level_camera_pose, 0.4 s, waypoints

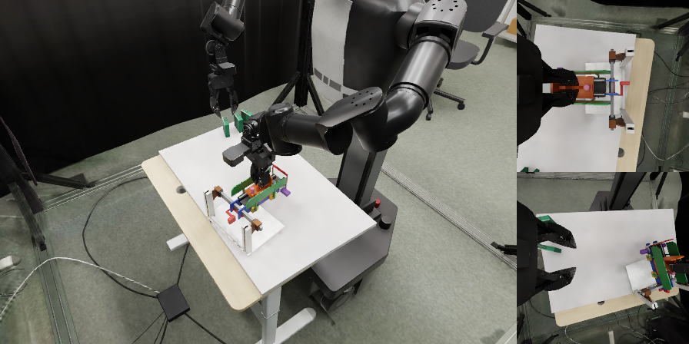R -126 761 1103, 11 97 -24, -90 -1 -43, 49. L 4 813 770, -2 100 -1, -68 0 74, 8. Camera 964, 0 70 72, 100 0 0
R468690526511597476410499457049 L501703442498600499432500574008

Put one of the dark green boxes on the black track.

L498703439497600498432500573000
